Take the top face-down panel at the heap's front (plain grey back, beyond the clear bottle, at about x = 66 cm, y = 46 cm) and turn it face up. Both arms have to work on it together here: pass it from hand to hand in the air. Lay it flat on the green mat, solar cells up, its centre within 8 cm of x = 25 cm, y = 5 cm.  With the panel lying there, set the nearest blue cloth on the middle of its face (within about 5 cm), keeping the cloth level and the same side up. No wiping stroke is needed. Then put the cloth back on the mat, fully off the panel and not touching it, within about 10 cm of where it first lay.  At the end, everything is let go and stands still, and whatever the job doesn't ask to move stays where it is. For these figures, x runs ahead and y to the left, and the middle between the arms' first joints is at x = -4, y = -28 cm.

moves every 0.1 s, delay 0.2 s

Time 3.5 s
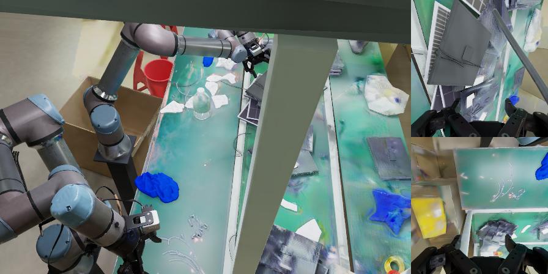C552 R466725326547588492517499599087 L572786569549571450575436484087

L493548561506511483500
L492544555505510484500
L491539549505508486500
L491534542504507488500
L492529535504505489500
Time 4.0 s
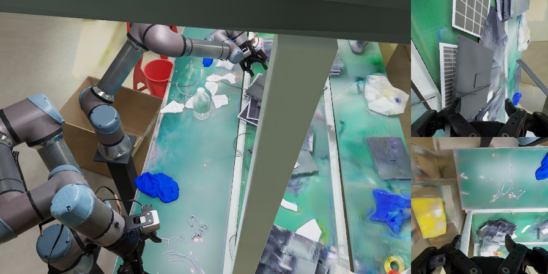C552 R466725326547588492517499599087 L570801587555565448560426471087

L493523528503504492500
L495517520502503494500
L497511513502502496500
L498506508
L499503504
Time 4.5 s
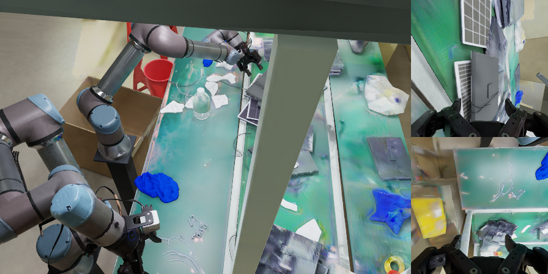C552 R466725326547588492517499599087 L568808596558562447552422466087

L499502503
L500501502
hold
hold
hold
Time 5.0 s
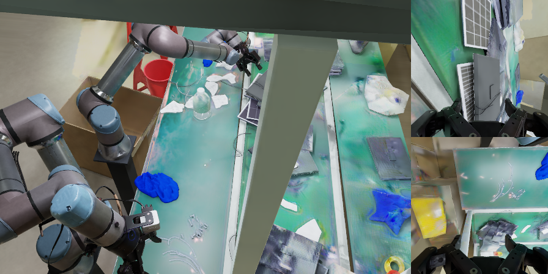C552 R466725326547588492517499599087 L568809597559562447551421464087

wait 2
L500500499500500500464
L501501498499499500464
L501501497499499500464
L502502497
L502503496500499501475
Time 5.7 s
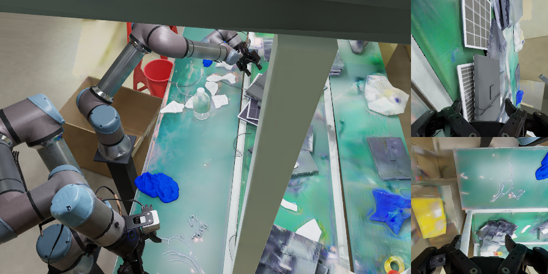C552 R466725326547588492517499599087 L568809597559561448550421465077

L502503496500499501490
L503503495
L502503496
L502503496
L502503496
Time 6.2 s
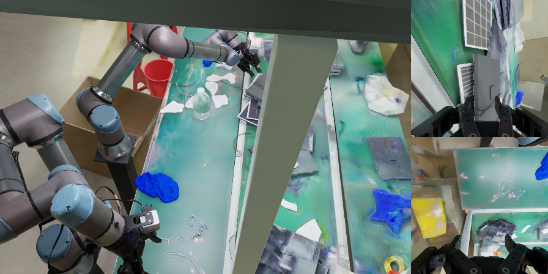C552 R466725326547588492517499599087 L568810596559561448551421465051

L502503496
L502503496500499500500
L502503495
L502503495
L503503495
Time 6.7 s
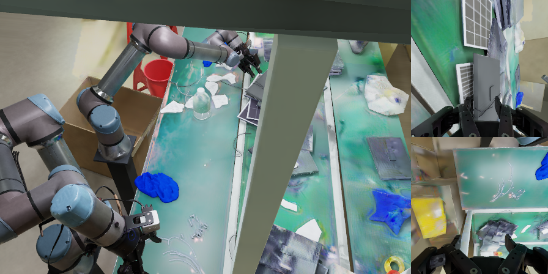C552 R466725326547588492517499599087 L569810596560561448551421466051

L503503496
L503503496500499500500
L502504496
L502504496499499501500
L502504496
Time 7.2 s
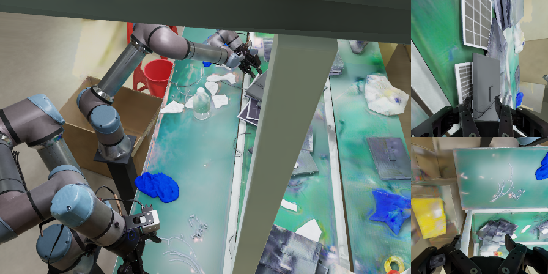C552 R466725326547588492517499599087 L570810595560561449551421466051

L502504496
L502504496
L503503496
L503503496
L503503496
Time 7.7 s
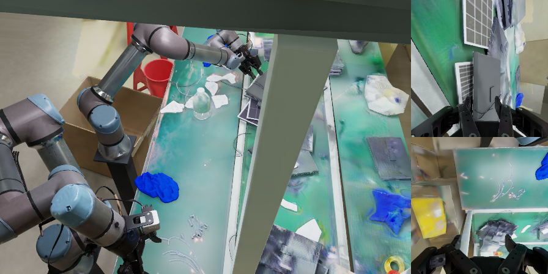C552 R466725326547588492517499599087 L570811594560561449552421467051

L503503496
L503503497
L503503497
L503503497
L503503497
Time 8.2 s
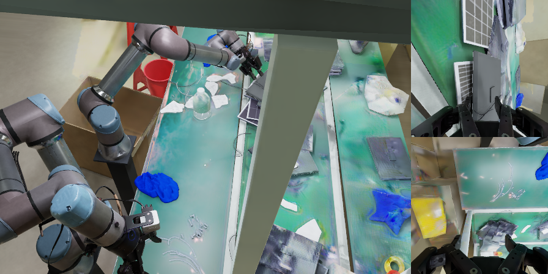C552 R466725326547588492517499599087 L571812593560561449552421467051

L503503497
L503503497
L503503497
L503503496
L503503496
